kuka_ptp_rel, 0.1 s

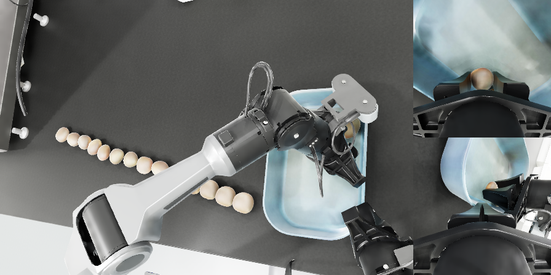R joints 64 78 -11 54 -32 62, 204 -107 70, 70 41 -59, 50 32 81, 0. L joints -48 131 -103 -5 64 1, 303 -55 19, 0 -10 -100, 72 69 -7, 36. Camera 172 -218 693, 19 53 -83, 12 -85 -52

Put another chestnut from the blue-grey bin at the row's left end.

L: PTP_REL {A1 -0.01, A2 -0.47, A3 0.39, A4 0.00, A5 -0.31, A6 -0.07}
L: GRIP(16.9)
